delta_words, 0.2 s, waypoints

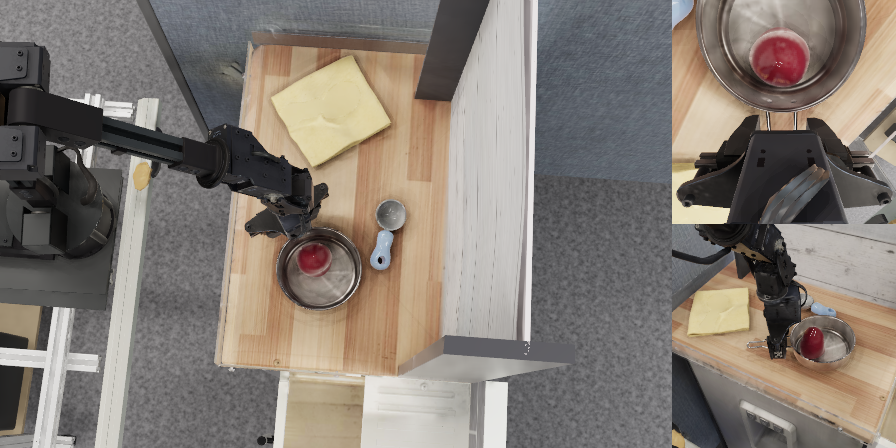R -55 930 214, 1 100 -1, -88 1 -48, 39. Camera 959, 0 98 22, 100 0 0

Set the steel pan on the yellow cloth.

R right 0 close 4
